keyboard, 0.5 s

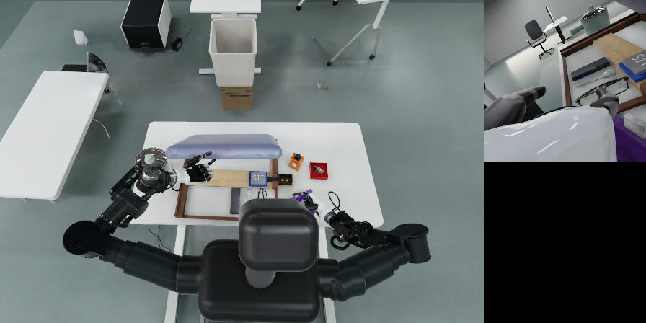R 211 1103 447, -99 16 2, 9 45 89, 59, tips 9 145 168, 8 216 171, -6 152 121, -27 157 118, -48 161 114. L -128 867 530, 64 -25 73, 17 97 19, 60, tips 38 116 191, 41 188 195, 43 128 145, 61 132 143, 79 133 137. Camera 1241, -1 86 50, 100 1 0

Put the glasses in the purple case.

R> a39 f4 w4 i26 q28 l19 z5 L> z5 index 0 1 0
